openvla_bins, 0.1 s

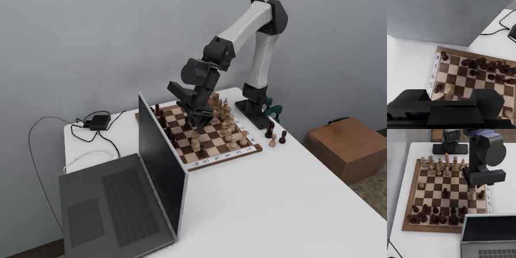R 14 -7 887, -39 85 36, -54 -53 65, 33. Camera 644, 0 -78 -62

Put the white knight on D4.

128 132 132 129 128 127 114
